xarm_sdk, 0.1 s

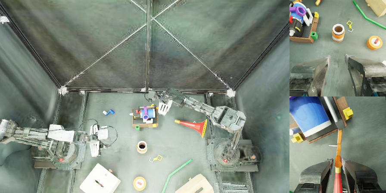R 245 -112 131, 1 0 -100, 93 -36 1, 15. L 15 189 228, 9 -64 -76, -99 -16 2, 25. Camera -229 12 1245, 45 0 -89, 2 -100 1
right.set_servo_cartesian([244.6, -111.7, 130.7, 179.6, -0.4, 69.1])
right.set_gripper_position(255)
left.set_servo_cartesian([15.1, 189.3, 228.3, 178.5, -40.2, -80.0])
left.set_gripper_position(411)

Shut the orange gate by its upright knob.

right.set_servo_cartesian([222.8, -92.8, 131.5, 179.8, -0.8, 60.7])
right.set_gripper_position(241)
left.set_servo_cartesian([15.1, 189.3, 228.2, 178.6, -40.1, -80.0])
left.set_gripper_position(418)
